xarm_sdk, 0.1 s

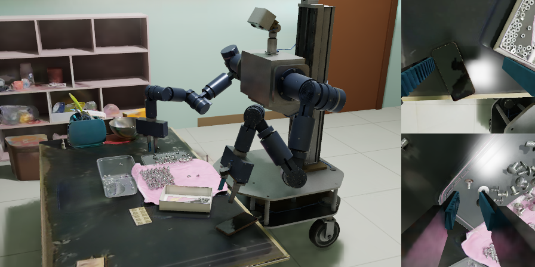R 506 -257 41, 1 0 -100, -69 73 0, 27. L 395 419 112, 30 -4 -95, -2 -100 3, 91. Camera 958 1674 848, -33 -88 -34, -94 35 0
right.set_servo_cartesian([505.7, -256.7, 41.3, -180.0, 0.4, -136.8])
right.set_gripper_position(247)
left.set_servo_cartesian([395.2, 418.6, 112.1, 178.1, -17.3, -0.5])
left.set_gripper_position(845)

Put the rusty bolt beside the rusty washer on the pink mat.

right.set_servo_cartesian([505.4, -259.5, 41.4, -180.0, 0.4, -137.0])
right.set_gripper_position(239)
left.set_servo_cartesian([395.3, 418.5, 112.2, 178.1, -17.4, -0.5])
